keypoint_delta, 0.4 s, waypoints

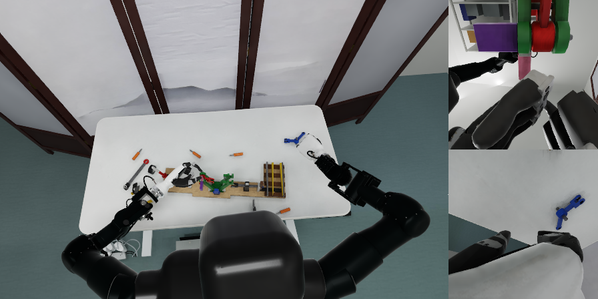R 349 995 516, 27 93 24, -63 -2 78, 34, tips -18 137 186, -13 184 189, -25 143 149, -46 148 144, -68 151 138. L -93 952 396, 96 -27 -7, 7 -1 100, 20, tips 44 121 189, 45 182 194, 49 130 149, 69 135 140, 89 138 130. Camera 1143, 0 88 47, 100 0 0

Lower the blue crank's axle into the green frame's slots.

R485569552540480506542479525t500500500i500500500m500500500 L499498501501501507500501494t500500500i500499500
